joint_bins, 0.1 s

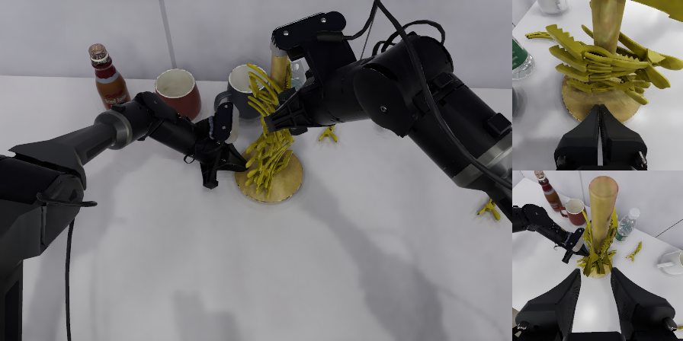R joints 37 94 -98 -8 60 10, 365 -52 276, 53 29 -80, 48 -88 0, 41. L joints -17 131 -94 -54 54 105, 431 29 20, 3 -72 -70, -100 -1 -2, 0. Camera 1 4 695, 53 0 -85, 2 -100 2

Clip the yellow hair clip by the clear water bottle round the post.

134 112 144 121 132 142 107 128 128 128 128 128 128 0
